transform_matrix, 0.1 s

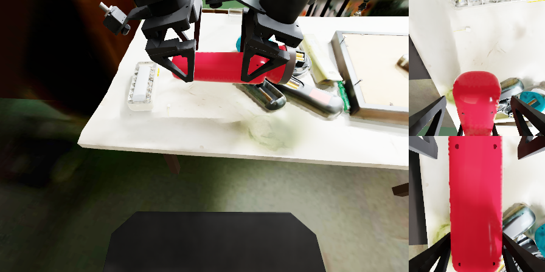R 494 -48 112, 2 27 -96, 100 -7 0, 60. L 502 53 114, -2 -26 -97, 100 -7 0, 84. Base. Camera 218 26 326, 51 0 -86, 0 -100 0
right matrix: 0.065 0.998 0.017 0.494 0.960 -0.067 0.272 -0.048 0.273 -0.002 -0.962 0.112; gripper: 0.060
left matrix: 0.069 0.997 -0.016 0.502 0.963 -0.071 -0.259 0.053 -0.259 0.002 -0.966 0.114; gripper: 0.084
base: 0.000 0.000 0.000

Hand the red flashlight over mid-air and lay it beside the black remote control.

right matrix: 0.064 0.998 0.019 0.495 0.959 -0.067 0.274 -0.048 0.275 0.001 -0.962 0.113; gripper: 0.020
left matrix: 0.068 0.997 -0.038 0.498 0.964 -0.075 -0.254 0.057 -0.256 -0.019 -0.967 0.119; gripper: 0.085
